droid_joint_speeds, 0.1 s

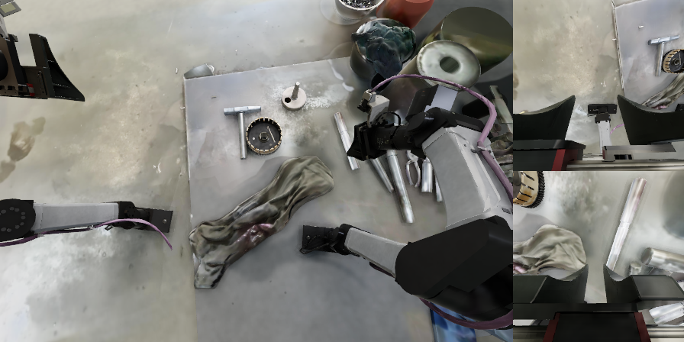R joints -16 87 61 -52 -27 -42, 280 -351 101, 30 38 -87, 51 -84 -20, 30. L joints 11 88 116 -92 6 9, 273 373 319, 46 -1 -89, 1 -100 2, 87. Camera 72 -93 654, 20 6 -98, 10 -99 -4

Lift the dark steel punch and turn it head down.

[-0.75, -0.08, -0.20, 0.07, -0.34, -0.53, 0.64, 0.00, 0.00, 0.00, 0.00, 0.00, 0.00, 0.00]
